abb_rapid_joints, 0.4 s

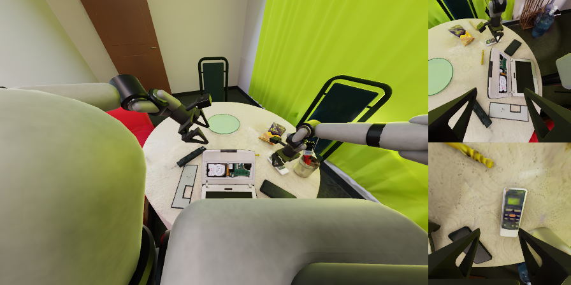R joints -56 57 -74 -91 76 54 2, 433 -280 68, 7 7 -100, 43 -90 -3, 73. L joints -58 83 -54 -133 44 19 -54, 398 96 308, 0 -68 -73, -100 0 0, 89. Torso joints 600. Base. Camera 61 61 602, 70 1 -71, 0 -100 -1
T_ROB_R: MoveAbsJ [-56.0,57.4,-73.5,-91.3,75.8,53.7,1.6], vmax, fine, tool0;
T_ROB_R: g_MoveTo 72.7;
T_ROB_L: MoveAbsJ [-57.6,83.5,-53.6,-133.0,43.7,19.4,-54.2], vmax, fine, tool0;
T_ROB_L: g_MoveTo 89.0;
Set_torso [600.0];
Set_base [0.0,0.0,0.0];

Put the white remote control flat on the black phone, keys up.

T_ROB_R: MoveAbsJ [-56.1,52.9,-71.2,-84.7,76.0,58.4,1.7], vmax, fine, tool0;
T_ROB_R: g_MoveTo 73.9;
T_ROB_L: g_MoveTo 90.0;
